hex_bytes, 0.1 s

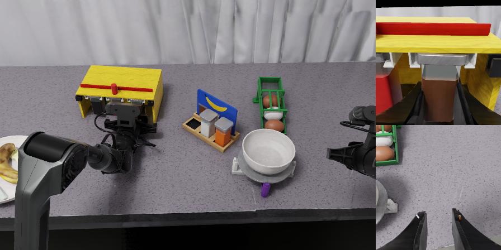R 350 540 483, 14 67 73, 98 0 -18, 24. L -147 684 778, 11 9 99, 99 2 -11, 32. Camera 726, 0 69 72, 100 0 0

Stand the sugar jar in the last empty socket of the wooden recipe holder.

800800800800800800C2B7F78077B0800800800FFF
